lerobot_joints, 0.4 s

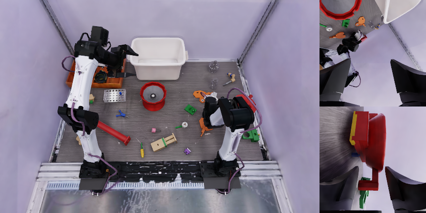R joints 6 113 30 54 67 -62, 320 -433 55, 45 -87 -20, 7 -18 98, 58. L joints -11 112 135 -81 29 -94, 407 119 341, 37 -55 -75, 87 -9 49, 86. Camera -171 7 968, 49 -1 -87, -1 -100 0
{"right_j1.pos": 6.0, "right_j2.pos": 113.2, "right_j3.pos": 29.6, "right_j4.pos": 53.7, "right_j5.pos": 66.8, "right_j6.pos": -61.5, "right_grip.pos": 68, "left_j1.pos": -10.7, "left_j2.pos": 112.5, "left_j3.pos": 135.1, "left_j4.pos": -81.4, "left_j5.pos": 28.7, "left_j6.pos": -94.0, "left_grip.pos": 100}

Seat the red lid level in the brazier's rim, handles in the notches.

{"right_j1.pos": 3.1, "right_j2.pos": 115.3, "right_j3.pos": 30.8, "right_j4.pos": 59.1, "right_j5.pos": 64.0, "right_j6.pos": -65.2, "right_grip.pos": 67, "left_j1.pos": -10.7, "left_j2.pos": 112.5, "left_j3.pos": 135.1, "left_j4.pos": -81.4, "left_j5.pos": 28.7, "left_j6.pos": -94.0, "left_grip.pos": 100}
